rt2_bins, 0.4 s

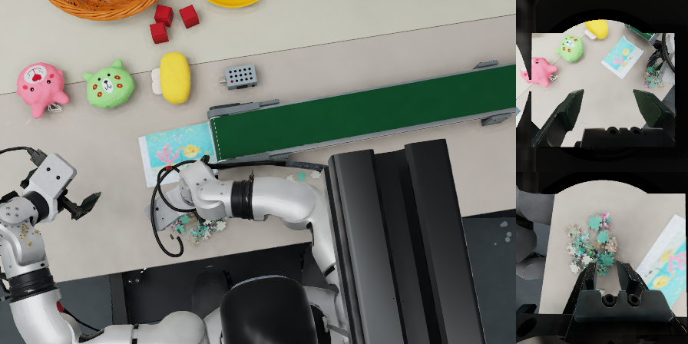R 239 96 25, -8 7 -99, 93 37 -5, 28. L 300 279 155, 40 -49 -77, -77 -64 1, 76. Camera 89 7 1240, 15 -3 -99, -18 -98 0

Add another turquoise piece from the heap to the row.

0 127 128 127 128 128 128 165 128 128 128 128 128 128 19
